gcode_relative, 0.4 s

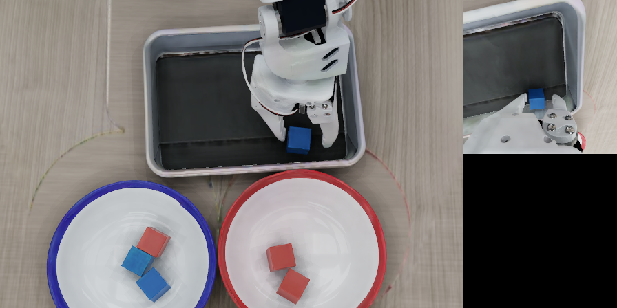R 203 61 22, 28 7 -96, 12 99 10, 30. Camera 375 -2 628, -24 0 -97, -1 100 0

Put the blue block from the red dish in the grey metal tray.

G91 G1 X1.2 Y-0.4 Z3.0 A-0.1 B-0.2 C1.0 S30.8
